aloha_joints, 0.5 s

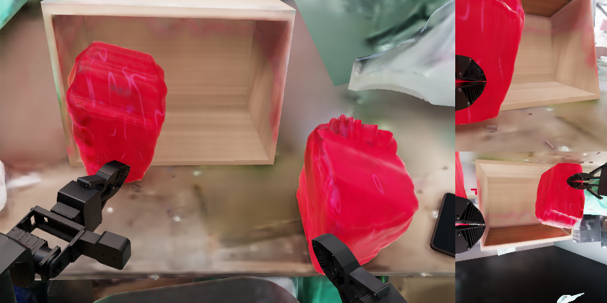R joints 88 -84 -24 -147 29 40 -50, 341 -244 183, 94 33 9, -7 -8 99, 0. L joints -40 39 -62 -88 -37 6 0, 609 41 76, 78 -60 -21, -19 9 -98, 0. Camera -4 8 857, 62 -17 -77, -20 -98 5
[-0.702, 0.675, -1.085, -1.544, -0.640, 0.108, -0.007, 0.00, 1.531, -1.460, -0.424, -2.560, 0.504, 0.691, -0.869, 0.00]

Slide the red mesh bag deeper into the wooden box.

[-0.733, 0.642, -1.087, -1.475, -0.633, 0.082, -0.006, 0.00, 1.574, -1.271, -0.479, -2.507, 0.621, 0.489, -0.794, 0.00]
